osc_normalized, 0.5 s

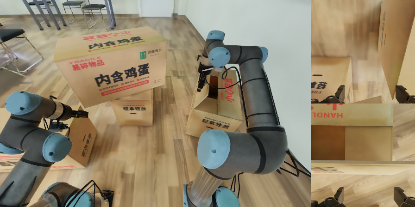R 567 -301 461, 0 0 -100, -94 35 0, 88. L 378 411 423, 48 1 -88, -1 100 0, 87. Camera -46 -5 973, 68 -2 -73, -3 -100 0

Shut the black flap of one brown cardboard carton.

[-0.069, -0.169, -0.027, 0.000, 0.000, 0.000, -1.00, 0.000, 0.000, 0.000, 0.000, 0.000, 0.000, -0.99]
